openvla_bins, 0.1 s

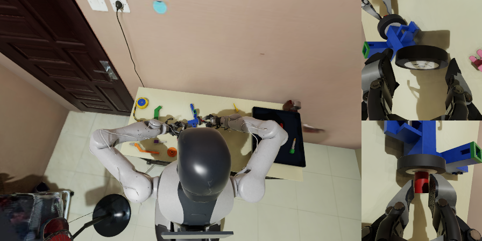R 170 -2 1259, -83 -4 56, -19 -91 -36, 20. L 14 63 1192, 75 6 66, -37 86 34, 69. Camera 1227, -1 -34 -94

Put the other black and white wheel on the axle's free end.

128 128 128 128 128 128 0 125 126 131 120 131 117 59
